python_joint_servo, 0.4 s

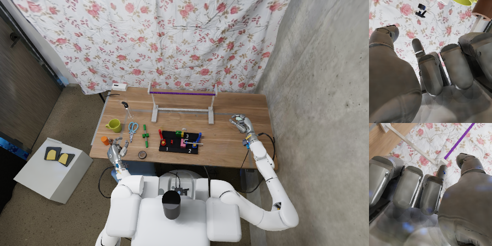R joints -115 -60 45 -126 50 -3 0, 488 -316 349, 42 86 -28, -82 49 30, 22, tips -59 -145 235, -56 -174 235, -29 -143 139, -8 -144 135, 11 -149 126. L joints 115 15 -13 -136 21 5 41, 354 385 238, 88 -22 -43, 33 92 20, 24, tips -63 150 220, -63 185 222, -33 154 124, -12 156 120, 8 162 113. Camera -193 -43 1420, 51 2 -86, 5 -100 0
right.servo_j([-2.008, -1.051, 0.786, -2.197, 0.879, -0.053, -0.005])
right.gripper.move(0.022)
right.move_thumb(-0.059, -0.145, 0.235)
right.move_index(-0.056, -0.174, 0.235)
right.move_middle(-0.029, -0.143, 0.139)
right.move_ring(-0.008, -0.144, 0.135)
right.move_little(0.011, -0.149, 0.126)
left.servo_j([2.007, 0.263, -0.234, -2.365, 0.370, 0.079, 0.714])
left.gripper.move(0.024)
left.move_thumb(-0.063, 0.150, 0.220)
left.move_index(-0.063, 0.185, 0.222)
left.move_middle(-0.033, 0.154, 0.124)
left.move_ring(-0.012, 0.156, 0.120)
left.move_little(0.008, 0.162, 0.113)

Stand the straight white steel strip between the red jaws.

right.gripper.move(0.024)
right.move_ring(-0.008, -0.144, 0.134)
left.servo_j([1.943, 0.249, -0.316, -2.172, 0.214, -0.152, 0.749])
